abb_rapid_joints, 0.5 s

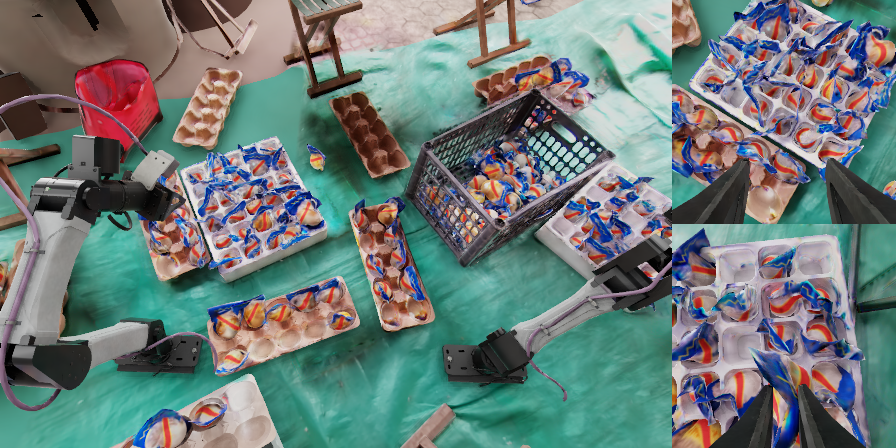R joints -58 132 130 -53 -2 -3, 318 -889 187, 34 -46 -82, -81 -59 0, 15. L joints -2 69 79 -66 16 23, 284 341 292, 52 -30 -80, -50 -87 0, 46. Camera -132 -14 966, 47 -1 -88, 3 -100 2
T_ROB_R: MoveAbsJ [-57.7,132.0,129.9,-52.8,-2.3,-2.9], vmax, fine, tool0;
T_ROB_R: g_MoveTo 14.9;
T_ROB_L: MoveAbsJ [-2.4,68.8,79.0,-66.5,16.3,22.6], vmax, fine, tool0;
T_ROB_L: g_MoveTo 46.3;

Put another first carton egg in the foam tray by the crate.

T_ROB_R: MoveAbsJ [-57.7,131.2,128.7,-52.5,-2.4,-3.0], vmax, fine, tool0;
T_ROB_R: g_MoveTo 9.2;
T_ROB_L: g_MoveTo 47.1;
